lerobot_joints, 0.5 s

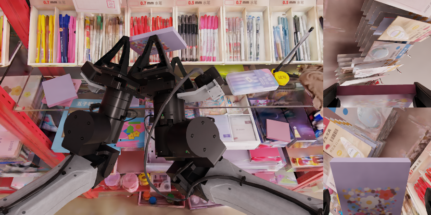R joints 50 80 52 61 44 38, 333 -9 427, 92 3 39, 36 -46 -81, 97. L joints -28 78 41 69 -4 -102, 360 55 411, 78 -33 53, -37 43 82, 73. Camera 5 8 712, 57 -2 -82, -2 -100 1
{"right_j1.pos": 50.4, "right_j2.pos": 79.7, "right_j3.pos": 51.5, "right_j4.pos": 60.7, "right_j5.pos": 43.8, "right_j6.pos": 38.3, "right_grip.pos": 99, "left_j1.pos": -27.8, "left_j2.pos": 77.6, "left_j3.pos": 40.5, "left_j4.pos": 69.0, "left_j5.pos": -3.9, "left_j6.pos": -102.1, "left_grip.pos": 75}

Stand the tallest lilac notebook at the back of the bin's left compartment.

{"right_j1.pos": 48.1, "right_j2.pos": 80.6, "right_j3.pos": 55.4, "right_j4.pos": 57.8, "right_j5.pos": 42.2, "right_j6.pos": 40.9, "right_grip.pos": 100, "left_j1.pos": -27.8, "left_j2.pos": 77.6, "left_j3.pos": 40.5, "left_j4.pos": 69.0, "left_j5.pos": -3.9, "left_j6.pos": -102.1, "left_grip.pos": 69}
